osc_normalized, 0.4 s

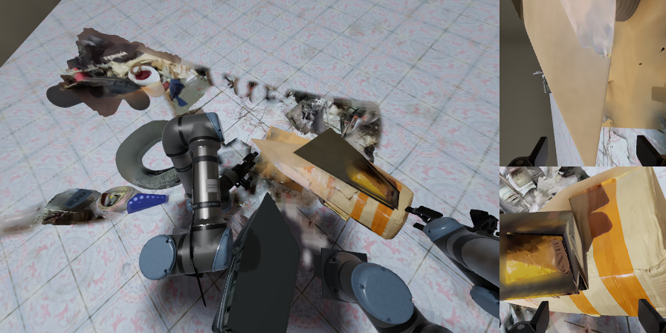R 231 -539 287, 48 35 -80, -52 -62 -59, 88. L 489 84 142, 78 -54 -30, -23 20 -95, 88. Camera 84 5 1017, 37 11 -92, 12 -99 -7

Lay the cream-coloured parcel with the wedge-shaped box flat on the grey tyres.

[-0.017, -0.124, -0.079, 0.065, -0.091, 0.026, -1.00, 0.026, 0.003, 0.001, -0.012, -0.005, 0.069, -1.00]
